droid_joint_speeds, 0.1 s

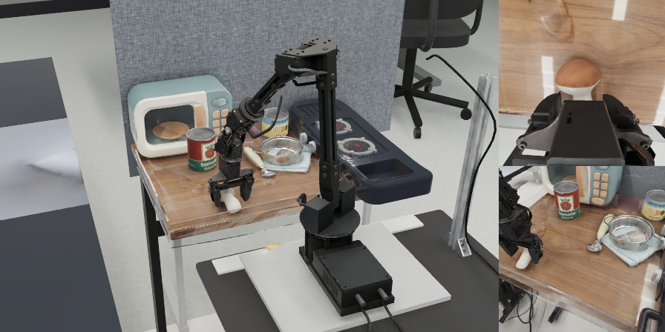R joints 29 4 43 2 36 19, 228 114 28, 7 2 -100, 12 -99 -1, 52. Camera -828 419 729, 82 -27 -50, -31 -95 -1

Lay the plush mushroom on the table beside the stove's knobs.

[0.00, -0.01, 0.00, 0.00, 0.00, -0.01, 0.00]
